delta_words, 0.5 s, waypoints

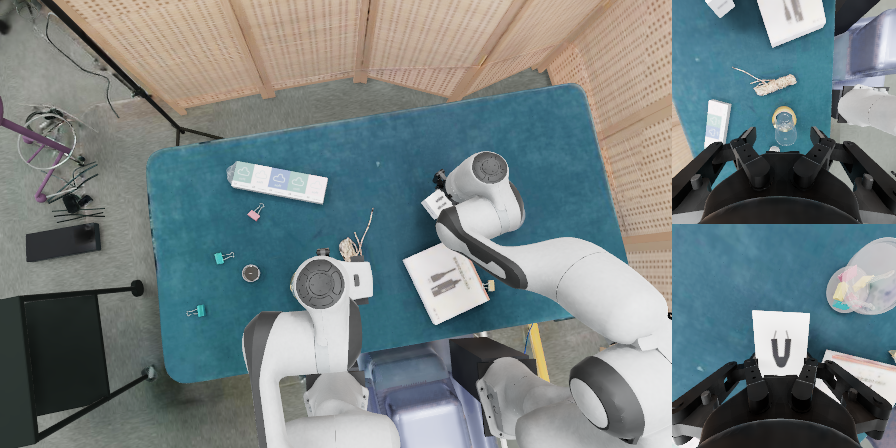R 315 1091 208, 2 100 1, 61 -1 -79, 55. L -19 887 -26, 1 100 -2, 9 -2 -100, 85. Camera 1181, 0 99 12, 100 0 0

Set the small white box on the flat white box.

R right 2 up 12 near 91 cw 6 tipleft 1 close 40
